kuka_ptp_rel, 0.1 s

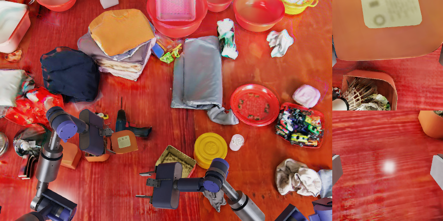R joints 107 -88 -118 -110 37 75 -30, 256 73 159, 16 78 -61, 99 -16 6, 76. L joints 57 92 -78 -106 -31 119 35, 433 197 168, 5 -42 -91, -99 -12 0, 89. Camera -20 -24 1284, 47 0 -88, -3 -100 -1

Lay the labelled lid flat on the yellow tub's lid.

R: PTP_REL {A1 -3.98, A2 0.62, A3 -1.58, A4 0.72, A5 -1.75, A6 -6.60, A7 -0.45}
R: GRIP(82.7)
L: PTP_REL {A1 0.08, A2 2.35, A3 2.33, A4 0.60, A5 3.29, A6 -1.36, A7 -3.67}
L: GRIP(84.8)
